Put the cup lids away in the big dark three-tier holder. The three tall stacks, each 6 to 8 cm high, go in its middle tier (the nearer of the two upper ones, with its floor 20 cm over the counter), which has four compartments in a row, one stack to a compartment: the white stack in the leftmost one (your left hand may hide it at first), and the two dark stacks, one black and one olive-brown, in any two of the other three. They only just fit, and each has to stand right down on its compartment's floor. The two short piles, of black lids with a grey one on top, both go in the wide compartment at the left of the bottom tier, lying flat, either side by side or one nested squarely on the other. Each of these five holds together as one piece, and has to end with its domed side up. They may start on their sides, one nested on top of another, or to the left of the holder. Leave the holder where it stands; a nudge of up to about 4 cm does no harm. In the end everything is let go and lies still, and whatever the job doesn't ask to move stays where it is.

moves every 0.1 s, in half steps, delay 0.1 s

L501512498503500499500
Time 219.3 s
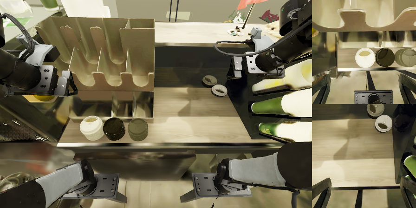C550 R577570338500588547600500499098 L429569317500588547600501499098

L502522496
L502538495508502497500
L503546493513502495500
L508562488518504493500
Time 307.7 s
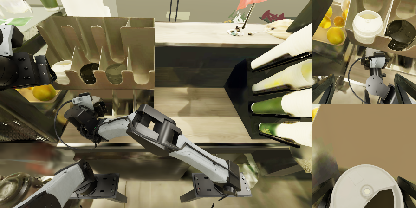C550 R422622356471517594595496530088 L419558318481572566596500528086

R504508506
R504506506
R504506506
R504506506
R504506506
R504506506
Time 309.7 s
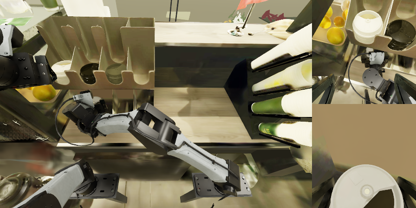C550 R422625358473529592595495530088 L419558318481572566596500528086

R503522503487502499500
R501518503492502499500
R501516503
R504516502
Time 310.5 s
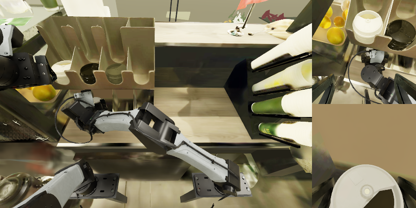C550 R422627359473534590596497529088 L419558318481572566596500528086

R504514500
R504514500497500497500
R504514500
R504516500
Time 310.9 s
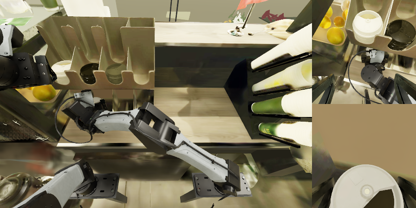C550 R422627359473534590596498529088 L419558318481572566596500528086

R504514502496500494500
R504514500496500494500
R504514502
R504514502
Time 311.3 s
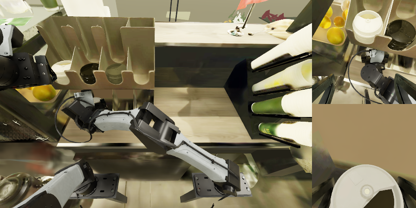C550 R422627359473536590595497530088 L419558318481572566596500528086

R504514502
R504516502
R504514500497500497500
R503512497
R502508495
R502508495
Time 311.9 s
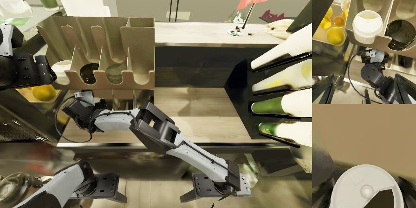C550 R422627359473536589596498529088 L419558318481572566596500528086

R502508495
R502508495
R502506495
R502508495
R502508495
R502508495
R502508495
R502508495
R502508495
R502506495
R502508495
R502508495
R502506495502500496514
R502506495502500496507
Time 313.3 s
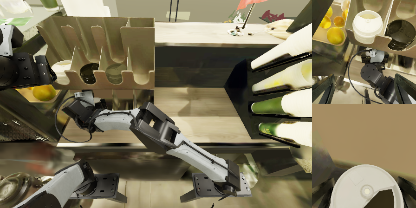C550 R422627359473536589596498529091 L419558318481572566596500528086

R502506495
R502506495
R502508495
R502506495
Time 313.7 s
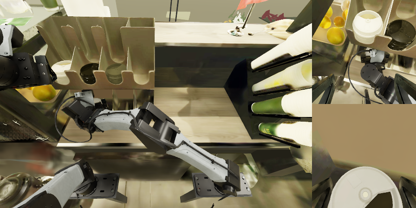C550 R422627359473536589596498529095 L419558318481572566596500528086

R502506495
R502506495
R502508495
R502506495
R503506497
R503506497
R503506497
R503508497
R503506497
R505508498
R505506498
R507498490507500499500
R508490482513500499500
R514484473514502498500
R520480461511502490500
R521474444508500488500
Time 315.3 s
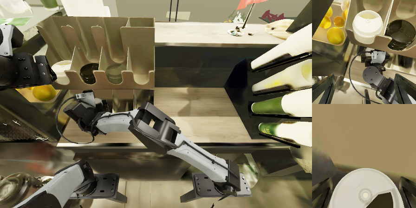C550 R423627358473529592596502528095 L419558318481572566596500528086

R520468430507496490500
R523458418504490491500
R526448413499486493500
R531436415496478494500
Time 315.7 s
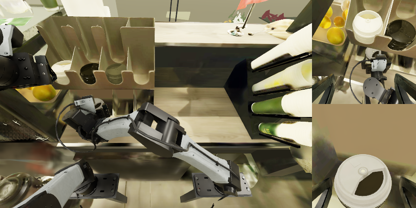C550 R426627349472530591595496531095 L419558318481572566596500528086

R532426418496474500500
R525420428494472504500
R518420436495472506500
R509432449497476507500
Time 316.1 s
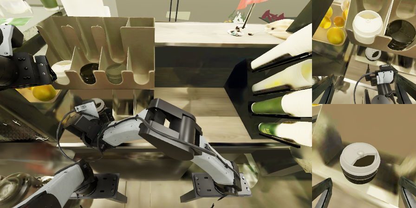C550 R432621337463536586590493542095 L419558318481572566596500528086

R505448459497480507500
R500458470498486505500
R498460475499490506500
R496458479501492507500
